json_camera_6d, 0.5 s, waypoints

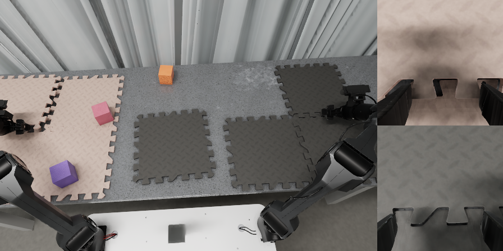R 582 -58 900, -1 -10 100, 100 -6 0, 87. L -671 8 890, -3 4 100, 100 -3 3, 73. Camera 795, -2 -52 -85
{"right": {"position": [0.582, -0.058, 0.900], "rotation": [-0.057, -0.994, -0.097, 0.998, -0.058, 0.004], "gripper": 0.087}, "left": {"position": [-0.671, 0.008, 0.890], "rotation": [-0.032, -0.999, 0.041, 0.999, -0.031, 0.027], "gripper": 0.073}}

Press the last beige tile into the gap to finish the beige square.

{"right": {"position": [0.582, -0.058, 0.899], "rotation": [-0.058, -0.994, -0.096, 0.998, -0.058, 0.004], "gripper": 0.088}, "left": {"position": [-0.668, 0.010, 0.899], "rotation": [-0.034, -0.998, 0.060, 0.999, -0.034, 0.003], "gripper": 0.069}}
